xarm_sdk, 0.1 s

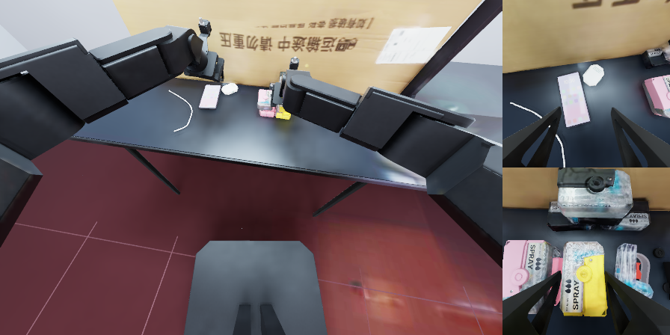R 717 -105 37, 57 -7 -82, -13 -99 -1, 67. L 762 159 111, 58 -18 -79, -31 -95 -1, 74. Base. Camera 218 26 426, 50 -1 -87, 0 -100 1
right.set_servo_cartesian([716.9, -105.1, 36.5, -179.6, -35.3, -7.9])
right.set_gripper_position(573)
left.set_servo_cartesian([761.5, 159.0, 111.2, -179.6, -37.3, -18.0])
left.set_gripper_position(632)
base.move(0.0, 0.0, 0.0)

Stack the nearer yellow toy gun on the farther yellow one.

right.set_servo_cartesian([715.5, -104.9, 35.6, -179.6, -34.7, -7.9])
right.set_gripper_position(580)
left.set_servo_cartesian([761.6, 159.0, 111.2, -179.7, -37.3, -18.1])
left.set_gripper_position(644)
